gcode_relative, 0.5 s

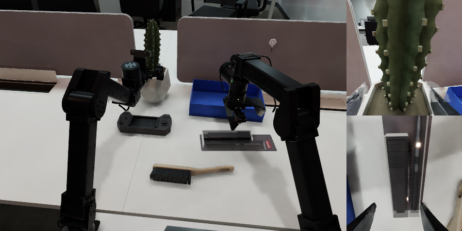R 410 -115 91, -2 0 -100, -99 -10 2, 63. L 613 223 195, 99 -14 -1, -14 -99 1, 88. Camera -276 26 698, 75 8 -65, 11 -99 0

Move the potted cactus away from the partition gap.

T1 G91 G1 X0.0 Y0.0 Z0.0 A0.0 B0.0 C0.0 S62.1
T2 G91 G1 X21.4 Y-3.1 Z-0.6
